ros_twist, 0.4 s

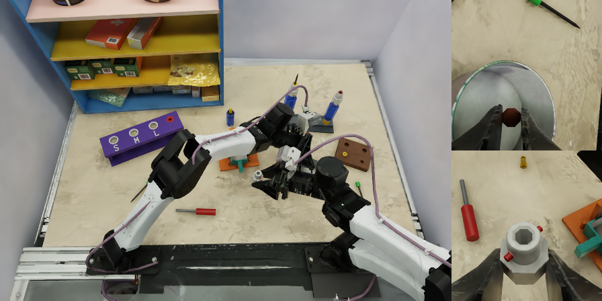R 184 -67 163, 34 93 -17, 94 -35 -1, 28. L 276 -242 77, -11 -90 -43, -75 -21 62, 12. Camera -165 22 949, 49 0 -87, -1 -100 0

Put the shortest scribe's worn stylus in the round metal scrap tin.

right_twist: {linear: {x: 0.000, y: 0.000, z: 0.000}, angular: {x: 0.00, y: 0.00, z: 0.00}}
right_gripper: {position: 0.000}
left_twist: {linear: {x: -0.001, y: 0.000, z: 0.001}, angular: {x: 0.00, y: 0.01, z: -0.01}}
left_gripper: {position: 0.000}
